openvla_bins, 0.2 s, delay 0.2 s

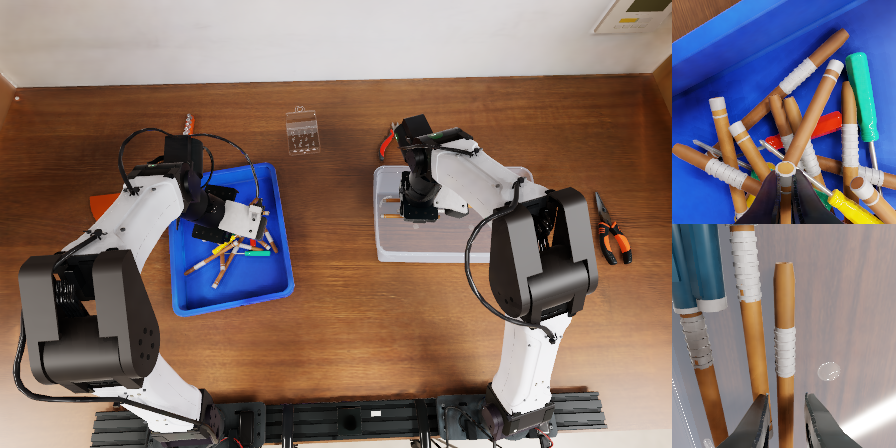R 160 -23 837, 0 37 93, -2 93 -37, 18. L -193 1 792, 30 23 93, -23 96 -16, 7. Camera 794, 1 -37 -93

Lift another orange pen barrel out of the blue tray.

126 113 102 146 123 130 48 132 120 109 135 124 123 0
